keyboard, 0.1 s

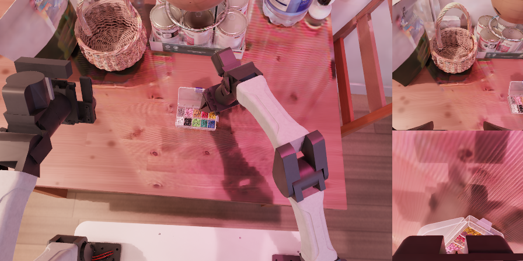R 26 889 358, -25 96 11, 40 21 -89, 2. L -266 676 288, 7 62 78, 100 0 -8, 74. Camera 933, 1 95 31, 100 -1 0

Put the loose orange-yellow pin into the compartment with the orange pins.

R> f1 x2
